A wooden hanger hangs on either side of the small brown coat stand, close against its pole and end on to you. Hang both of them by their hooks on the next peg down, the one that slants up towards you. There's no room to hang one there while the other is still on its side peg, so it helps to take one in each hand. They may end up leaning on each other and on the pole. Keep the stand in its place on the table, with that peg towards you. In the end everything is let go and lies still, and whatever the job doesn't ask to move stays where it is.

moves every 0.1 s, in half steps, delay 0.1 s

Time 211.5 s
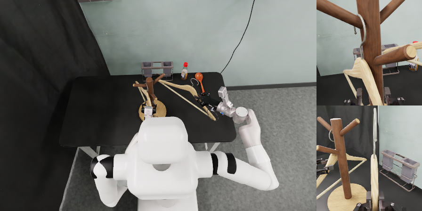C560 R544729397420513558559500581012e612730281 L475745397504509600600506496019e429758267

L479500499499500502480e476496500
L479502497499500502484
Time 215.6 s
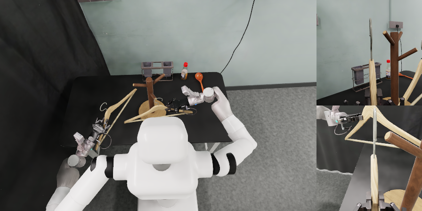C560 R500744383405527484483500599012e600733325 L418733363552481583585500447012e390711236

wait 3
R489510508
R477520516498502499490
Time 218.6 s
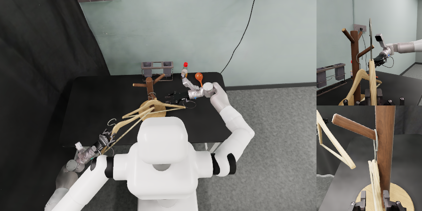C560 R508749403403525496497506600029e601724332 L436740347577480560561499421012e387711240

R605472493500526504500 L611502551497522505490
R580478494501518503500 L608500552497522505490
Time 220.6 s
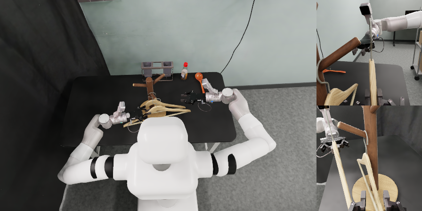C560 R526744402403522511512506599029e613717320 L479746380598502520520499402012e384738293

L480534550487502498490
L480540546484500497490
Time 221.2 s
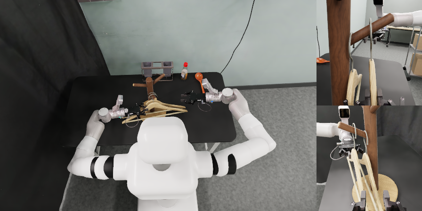C560 R526744402403522511512506599029e613717320 L474756391598501518518487403012e390741302

L496506505
L496500503
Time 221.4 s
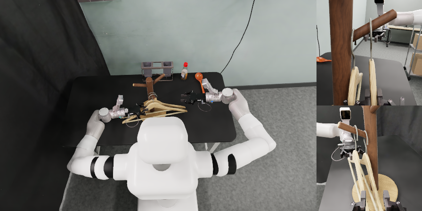C560 R526744402403522511512506599029e613717320 L474756391598502518518487403012e389741303

hold
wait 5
L500500500500500500515
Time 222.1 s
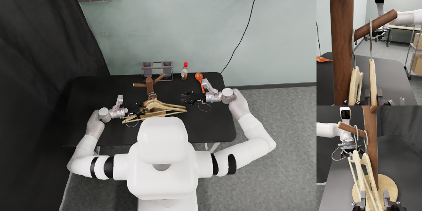C560 R526744402403522511512506599029e613717320 L474756392598502518519488403012e389741303

L500500500500500500515
L500502500500500500513
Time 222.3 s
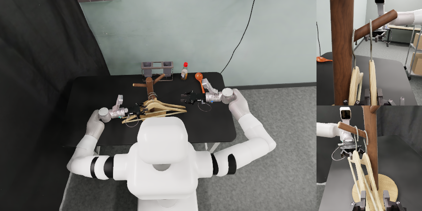C560 R526744402403522511512506599029e613717320 L474756392598502519519488403022e389741303

hold
hold
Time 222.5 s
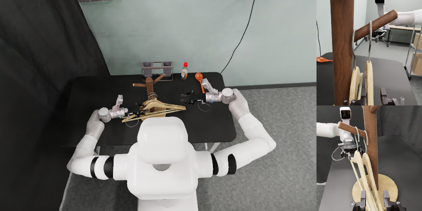C560 R526744402403522511512506599029e613717320 L474756392598502519519488403025e389741303

hold
hold
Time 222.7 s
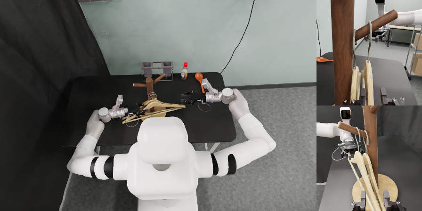C560 R526744402403522511512506599029e613717320 L474756392598502519519488403025e389741303

L484488497
L469474496
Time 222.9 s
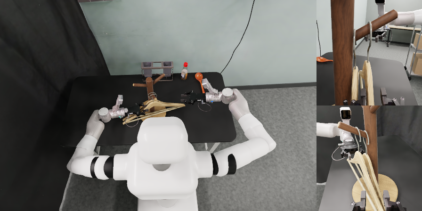C560 R526744402403522511512506599029e613717320 L473756391598502518518487403025e388740303

L446460492501498498500
L435454487501494498500
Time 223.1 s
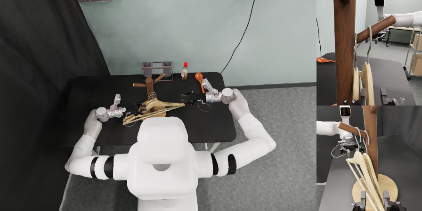C560 R526744402403522511512506599029e613717320 L468752391598501519519487403025e386738301

L417452474501486498500e438438444
L409450463503480495500e432420425
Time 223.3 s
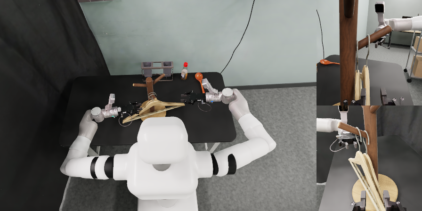C560 R526744402403522511512506599029e613717320 L460746389597498524523488404025e380732296

L424470464501484498500
L446482470498488499500
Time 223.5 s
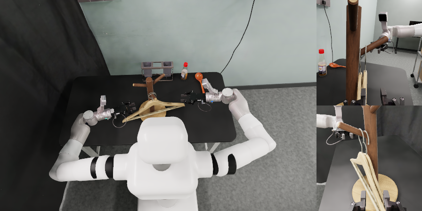C560 R526744402403522511512506599029e613717320 L452742386595497530529488405025e375726290

L475490483498494499500
L493500492
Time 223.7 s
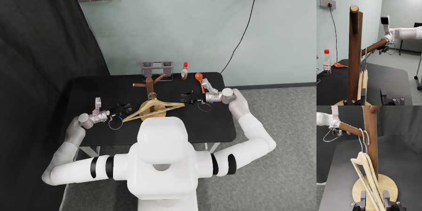C560 R526744402403522511512506599029e613717320 L448740384594497533532488406025e373722287

hold
hold
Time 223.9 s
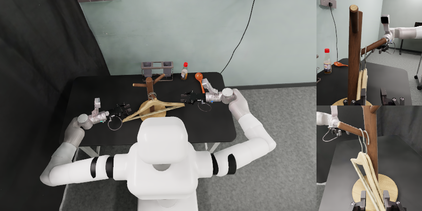C560 R526744402403522511512506599029e613717320 L448740384595497533532487406025e372721286

hold
hold
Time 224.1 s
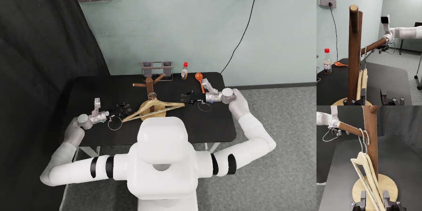C560 R526744402403522511512506599029e613717320 L448741384595497533532487406025e372721286

hold
hold
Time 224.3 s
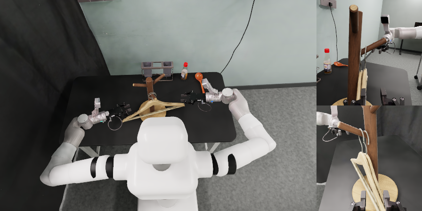C560 R526744402403522511512506599029e613717320 L448740384595497532532487406025e372721286

hold
hold
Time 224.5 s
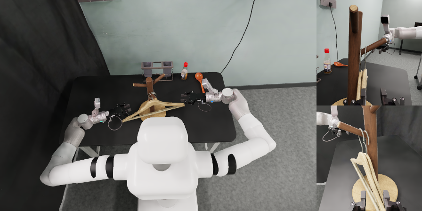C560 R526744402403522511512506599029e613717320 L448740384595497532532487406025e372721286

hold
hold
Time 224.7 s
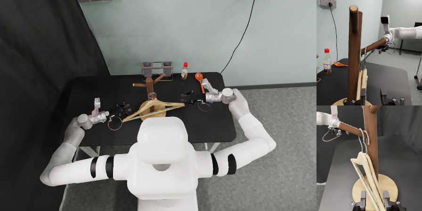C560 R526744402403522511512506599029e613717320 L448740384595497532532487406025e372721286

hold
hold
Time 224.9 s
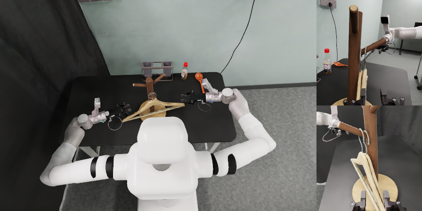C560 R526744402403522511512506599029e613717320 L448740384595497532532487406025e372721286

done
